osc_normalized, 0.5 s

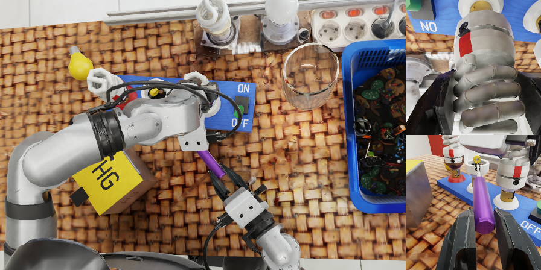R 191 -89 102, 75 65 -11, 65 -76 -1, 18. L 342 -48 116, 46 3 -89, -5 100 1, 52. Camera 145 -202 853, 15 19 -97, 4 -98 -18

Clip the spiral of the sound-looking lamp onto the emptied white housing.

[0.000, 0.000, 0.000, 0.000, 0.000, 0.000, 0.93, 0.030, -0.010, 0.053, -0.026, -0.020, -0.003, 0.00]
